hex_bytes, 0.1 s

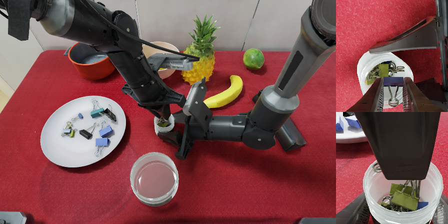R -9 433 268, -84 44 31, 35 1 94, 51. L -16 380 274, 34 94 -2, 82 -31 -49, 16. Camera 458, -1 81 59, 100 1 0

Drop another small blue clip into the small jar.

80080080080080080087C8008008008037FA807B3C
